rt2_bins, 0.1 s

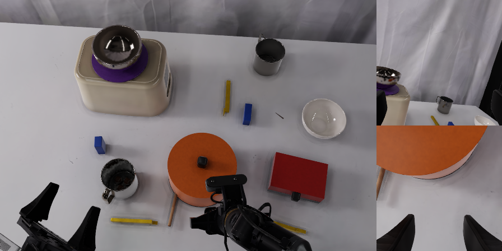R 209 -56 107, 30 15 -94, 17 -98 -11, 47. L 172 226 293, 90 -37 24, -43 -85 29, 100. Camera 5 6 981, 43 3 -90, 7 -100 0

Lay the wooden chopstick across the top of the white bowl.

0 129 138 124 124 131 123 148 128 128 128 128 128 128 0
